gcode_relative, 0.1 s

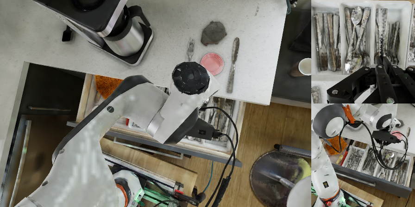R 414 -144 78, -12 -2 -99, -14 99 -1, 6. Camera 384 -153 753, 1 18 -98, 33 -93 -16

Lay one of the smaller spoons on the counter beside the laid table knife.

G91 G1 X22.6 Y-16.7 Z-1.3 A0.0 B0.0 C0.0 S0.0
